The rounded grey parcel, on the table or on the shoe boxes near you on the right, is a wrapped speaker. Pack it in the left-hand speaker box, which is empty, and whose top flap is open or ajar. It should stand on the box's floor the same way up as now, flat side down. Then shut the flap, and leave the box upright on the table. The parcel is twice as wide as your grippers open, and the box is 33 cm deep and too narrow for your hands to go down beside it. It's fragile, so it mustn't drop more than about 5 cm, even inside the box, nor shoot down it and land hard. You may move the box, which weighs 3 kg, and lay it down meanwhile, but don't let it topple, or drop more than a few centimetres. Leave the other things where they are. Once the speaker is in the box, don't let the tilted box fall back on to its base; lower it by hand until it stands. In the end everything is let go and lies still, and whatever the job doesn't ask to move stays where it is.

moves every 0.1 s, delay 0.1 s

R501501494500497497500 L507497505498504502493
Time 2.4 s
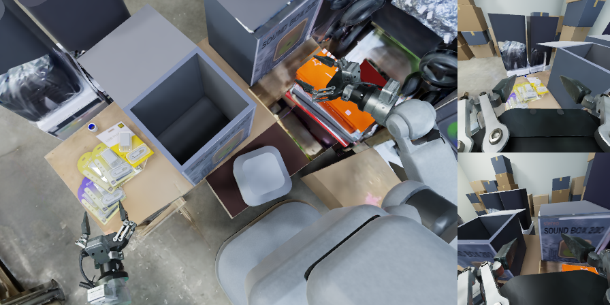C577 R547706357423526558560501580089e651718239 L416713262469530590594499533088e494717129

R502502488501494494500 L514495509497507504494
R502504482501490491491e534464509 L523492514495511506486e469472482
R501505478501488489491e539455512 L529491517494514507489e460463480
R499508475501487488487 L532494515492516507483
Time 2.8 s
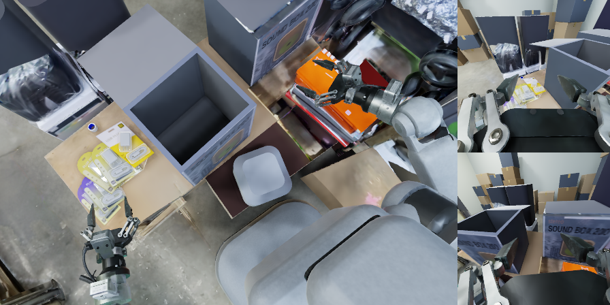C577 R547707350419534548550495587082e659710242 L424710268480534592598507519076e486711126

R496507474501487489491 L531494513493516507487
R492506473501486490489e524462518 L531493512493515507483
R490506472500485491492e524459524 L531494511493515506488e461461494
R486508470499484491488 L531493510494516506484e460457496
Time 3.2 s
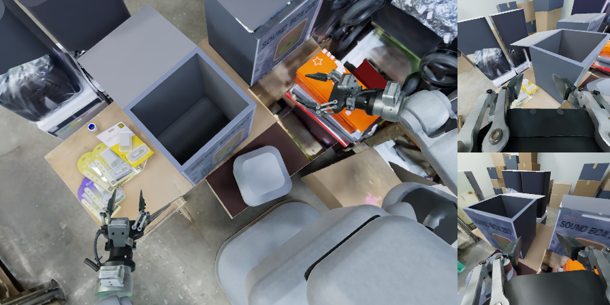C577 R543710337416546530528489595068e669696251 L438707274499543590598518492055e469697124

R482506470499485493491 L530496507493516506488
R478504471498485495487 L529496505493514505484
R475504470498485496490e509470539 L526494505494513505489
R481503479499489497494e508471532 L519494504496510504493e476472505
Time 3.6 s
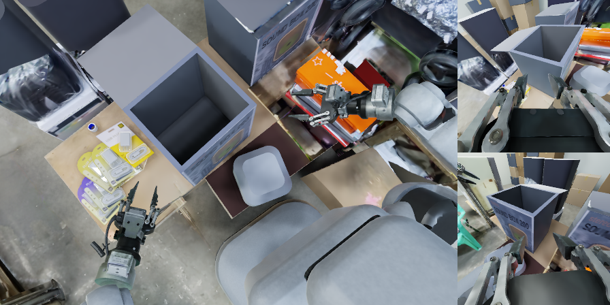C577 R534711326415551512508490599055e672686263 L450705276514551585593522472039e456684125

R482506479498490497489 L517496503496509503489e477470506
R477504477498489498490 L520498503494510504490
R476504477498489499493 L520497503495510504493
R476505477498490498484e495474543 L518497503496509504489
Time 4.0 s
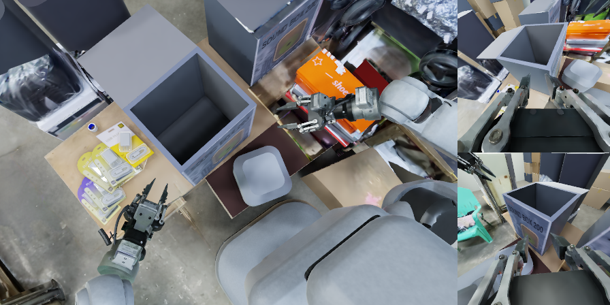C577 R527713318415553500495492600045e672678276 L457704277521557579588524459030e448675129

R474507476497490497486e491469549 L519498502495509503490
R473510472497489495490 L520498502495509503493
R483508481498493497500 L512498502497506503500
R487515483497495493480 L517501503495508504490
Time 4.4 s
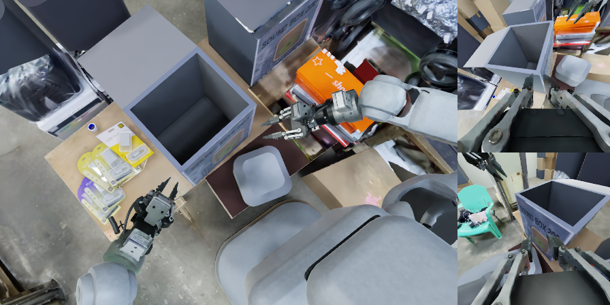C577 R517715309418556488483496598032e667667294 L464704278527563573582525448021e439666135

R487523482495497487481 L527503504492512506490
R495527482496498483479 L532508504490513508487
R504527486498499483488 L530511504490512508492
R510526482498498484489 L530518503490512508491
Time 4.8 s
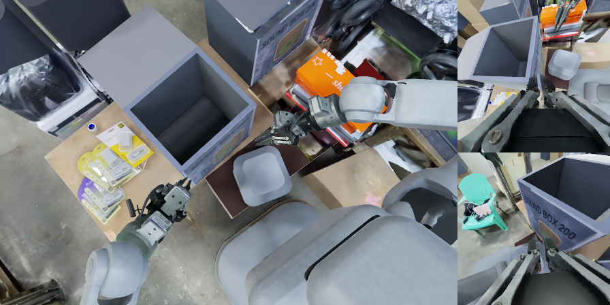C577 R516726303433572483483507598002e658656310 L477707280533575557567524430002e429649150

R514526477498496485500 L528522502490511509500
R510518483499497490500 L517516501494507506500
R513517485500496491500 L514518500494506506500
R518521483500494489500 L517526500493506508500
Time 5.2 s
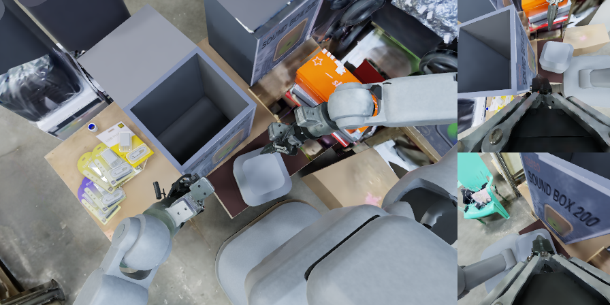C577 R521734297446582480479511597000e652649317 L485715281530584545557522421000e424633168

R516519484499494490500 L516523500493506507500
R518518488500495491500e484480512 L515525498494506507500e505462547
R522520490501495490500e482474511 L513530499494506508500e509458555
R522519493501495490500 L510531495493506509500
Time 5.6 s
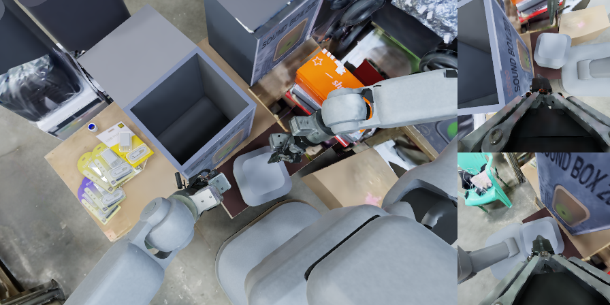C577 R528741292458587476474513596000e647644320 L491724281524590537549521415000e425624185

R524517496502495490500 L510532495494506508500
R527518499503495490500 L511534495495506508500e514480557
R528517501503494490500 L512533495495507508500e520478560
R529515502502495490500e481473505 L508532493496507509500
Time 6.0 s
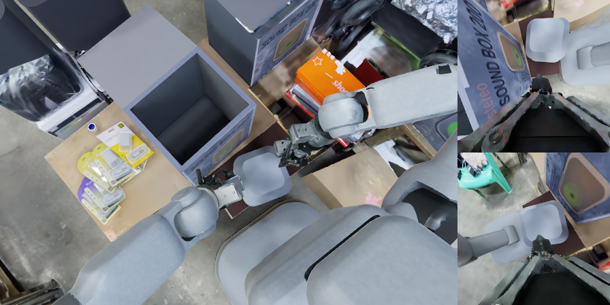C577 R539749291473593476469515594000e640634323 L496739279515595528537520409000e430615209

R527513505503496491500e481472503 L507530494497506508500
R523511506503497492500 L508526492497505506500e522492545
R519508504502497493500 L508520495497505504500e526486540
R513505503501498495500e482479501 L501513498498503504500
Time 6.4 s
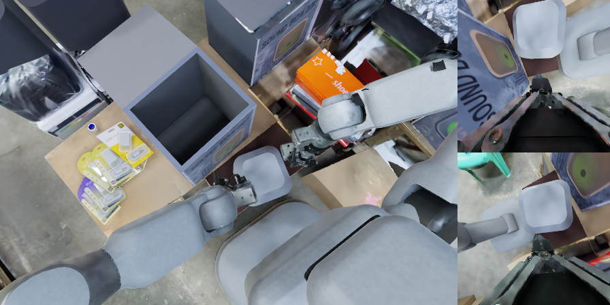C577 R547753292483596478466516593000e634625324 L499748276510597523528519406000e437611226

R510504504501499497500e480475500 L500511499500502503500
R512504506502499497500 L502510498500502503500e521490522
R511504505502499497500 L503510496499502502500e525486523
R508503503501499497500e480479499 L500507498499503503500
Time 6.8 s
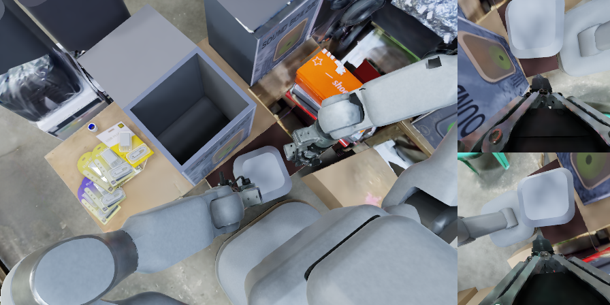C577 R550754294487597479466515593000e629619324 L501751276508597522525520405000e443609233

R508503502501499497500e474474499 L500507498499502502500
R510503505502499497500 L501507499500501502500
R509503504501499497500 L502507498500501502500e510500513
R506502502e478481497 L502506498e511498511
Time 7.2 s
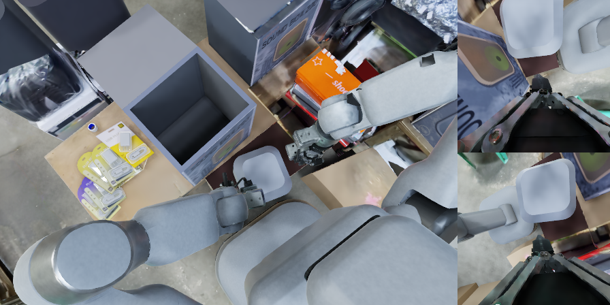C577 R553755294490597480465515592000e622613323 L501754275505597522523520405000e447608238

R503501502e479482497 L500503499
R505501503
hold
hold
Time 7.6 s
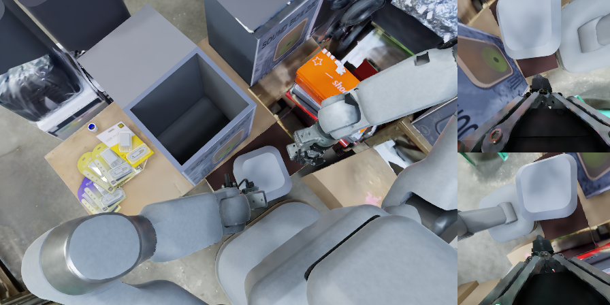C577 R554756295491598480465516592000e617610324 L501755275505598521522520404000e449608240

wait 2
R498509503501499499500 L499509505
R496518505 L499518509
R495528504500499498500e458509519 L499528511
R494534504e451513520 L499533512
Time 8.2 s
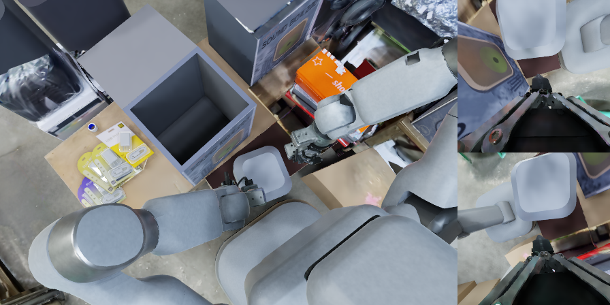C577 R552763297492598482464514592000e610613328 L501762279505597522522520405000e449614245

R499526503500498497500 L499524508e493528514
R499526500 L500525506e491531512
R496532501 L503531506
R498525499e476518511 L503525504
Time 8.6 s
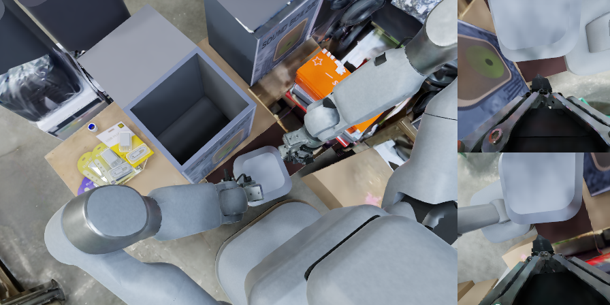C577 R550774298494598482463515592000e597619333 L501773281505598521522520405000e448625252

R498526497e476519510 L503526502
R497531498 L504531503e494538511
R500525497 L504525500e492533506
R499520496 L503520499
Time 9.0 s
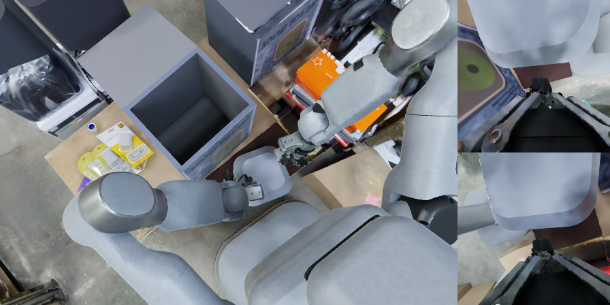C577 R550784298494598482464515592000e590627337 L502783282505598521522520404000e447636256

R497521497 L503520502
R496515496 L504515501
R496506496 L504506501
R493500497 L506500503e497508499
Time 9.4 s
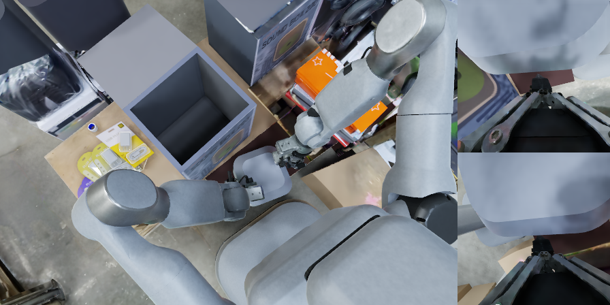C577 R548788297494598481463515592000e587632339 L503787282505598521522520405000e446642258

R493500497 L508499504e497509499
R494500497 L509499503
R495500497 L506499502
R493499497500500501500 L507499502501500498500
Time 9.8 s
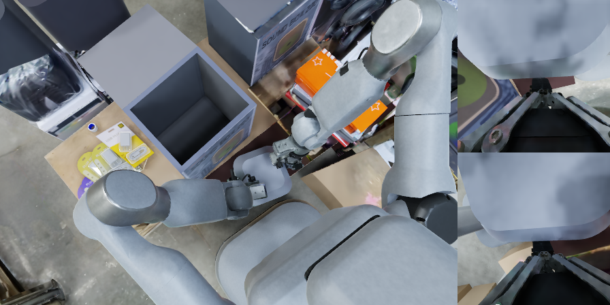C577 R547788297495598482464515592000e586632339 L505787283505598521522520405000e446643258

R491498497500500503500 L508499503
R489497497499500503500 L510498504501500497500
R487497496499500503500 L512497504501501497500
R487496496499500503500 L512496504501501497500
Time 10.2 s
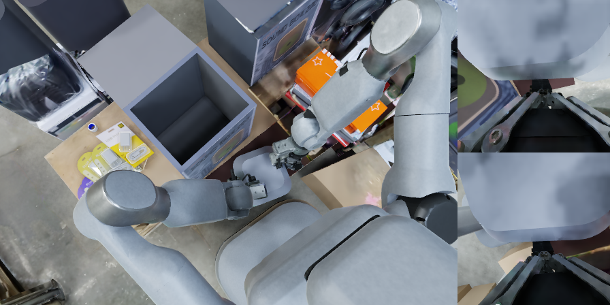C577 R547788297495598482464515592000e586632339 L505787283505598522523520405000e446643257

R487495496499500504500 L512495505501501497500
R487490496499499504500 L512490505502501497500
R488485496499499503500 L512485505502501497500
R489482497 L513481505502501497500
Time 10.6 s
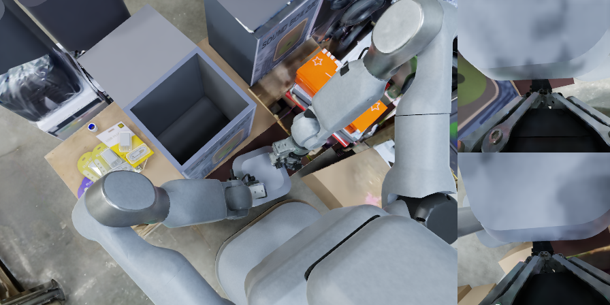C577 R546786296494598482463515592000e587630338 L504785283505598521523520405000e445641257

R490481497 L514480506502501497500
R490484497500500503500 L514482506502501497500
R490487497500500503500 L514485505502502497500
R491491496 L514490505502502497500
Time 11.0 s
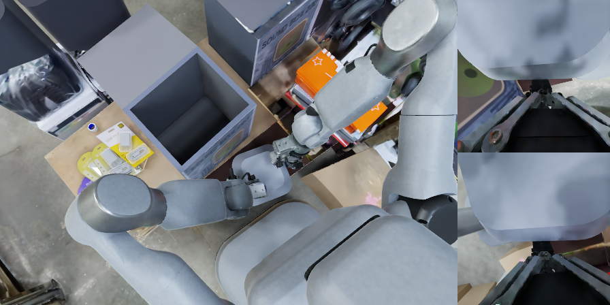C577 R546782296494598482463514592000e588627337 L504780283504598522523520405000e445638255

R490494497 L515493505501501497500
R491496497 L514495505501501497500
R491497497 L514495506502502497500
R490497497 L514495506502502497500
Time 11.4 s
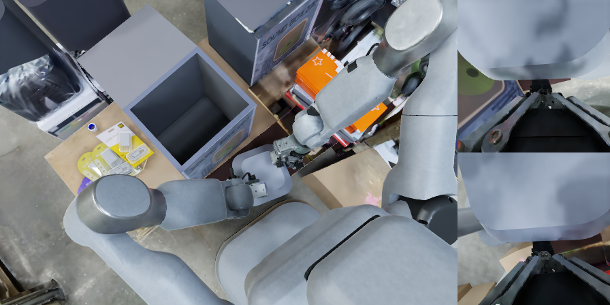C577 R546781296494598482463514592000e589626337 L504780283504598521524519405000e445637255

R490497497 L514495506502502497500
R490497497 L514495506502501497500
R490497497 L514495506502501496500
R490497497 L514495506502502497500
R490497497 L514495506502502497500
R490497497 L514496505502502497500
R490497496499500503500 L514496505502502497500
R490496496499500503500 L514495505502502497500
R490493496 L514492505502501497500
R490490496 L513488505502501497500
R490482497 L513480506502502497500
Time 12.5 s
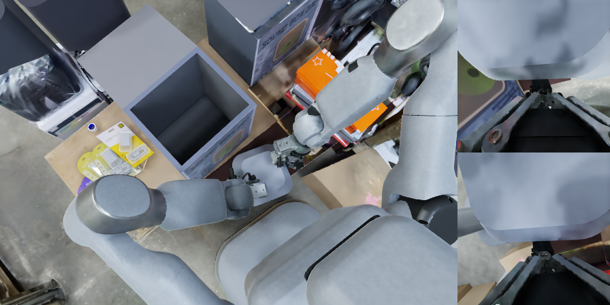C577 R546779296494598482463514592000e591623336 L504778283504598521524519405000e445635254

R490475498 L513474506502502497500
R490468498 L513467506502501497500
R490464499 L512462506502501497500e505465487
R490459499e512463479 L512458506502502497500e508458484
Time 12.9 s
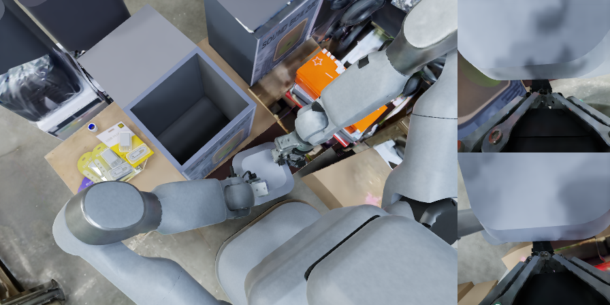C577 R546768296494598481463515592000e595614331 L504767283504598521524519405000e445625249

R491457500e512460474 L511455507502503497500
R491455501500499502500 L511454506502502497500
R491455501 L510453507503501498500
R490456501 L510455506503502498500e514458474
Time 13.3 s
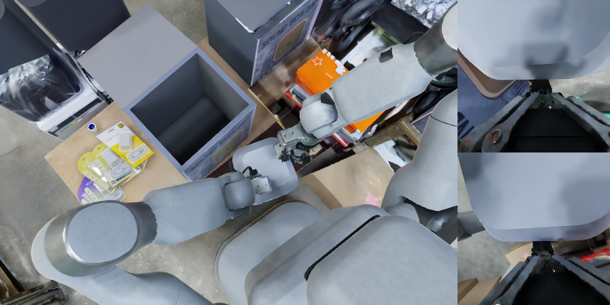C577 R546752296495598481463516592000e601601320 L504750283505598521525519405000e448610240

R491457501501499503500e514466465 L510456506503502498500e518457472
R490457501500499503500e511465461 L507456506503502498500
R491456502 L508455506502502498500
R492453502 L508452507502502498500e517465462
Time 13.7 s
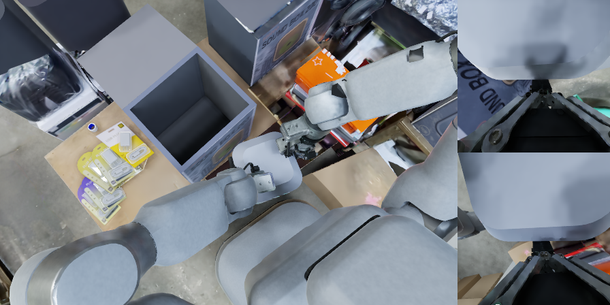C577 R546738296495598480462516591000e606590308 L504737283505598520524519405000e453597229

R492450502e517473452 L507449507503502499500e523464459
R492449502e512473448 L505446509503502499500
R492449505 L506446508503502499500
R492451505502499502500 L505449509503501499500e520478459
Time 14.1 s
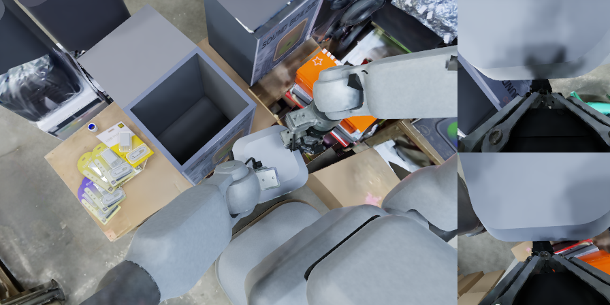C577 R546717296495598480462517591000e612580289 L504716282505598520524518405000e460585211

R492453504e508486458 L504452508503501499500e524479462
R490460504e500487462 L502458509
R490466504 L502464508
R485474508500499502500 L497472511502499499500e513492483
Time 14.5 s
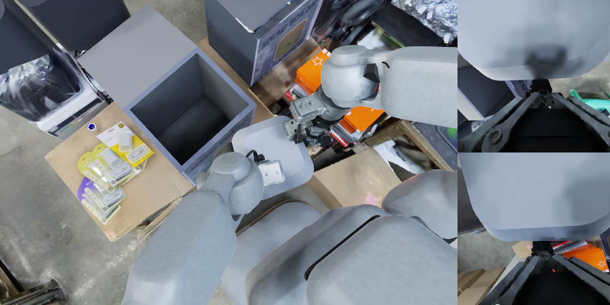C577 R544703298495598481461515591000e613576278 L503702284505598521524519405000e466580200

R479479513500497501500e483494497 L492478514502498499500e515492488
R471485518500495501500e473495509 L485484517502496499500
R467489520500494502500 L481488518501495499500
R465492520499493502500 L481489519501495499500
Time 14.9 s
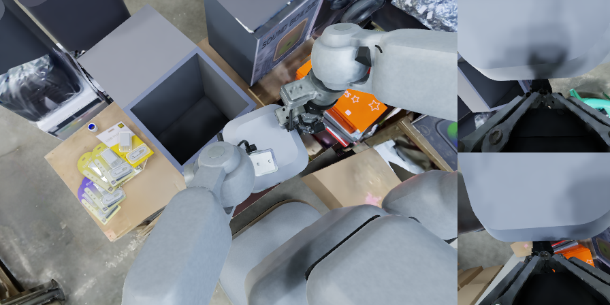C577 R537698304496598482457515589000e607575279 L496697288503598521529520406000e468579198

R465494520499493501500 L480492520501495499500
R464496520499494501500 L480495519501495499500
R470497514499495502500e483508525 L486497516501496498500e502499506
R470498514499495502500e485510527 L486497516501497499500e502499506
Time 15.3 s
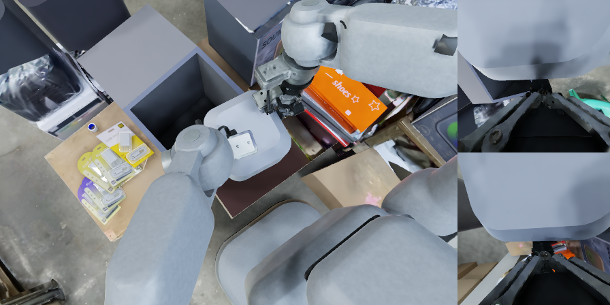C577 R526697314498598482449515585000e595577288 L486696294502598522537520409000e467579200

R466498514498494502500 L483497517501496499500
R467498514499494502500 L484496517502496499500
R467498514499494501500 L484497517501496499500
R465498515499494501500e480516527 L483497518501496499500
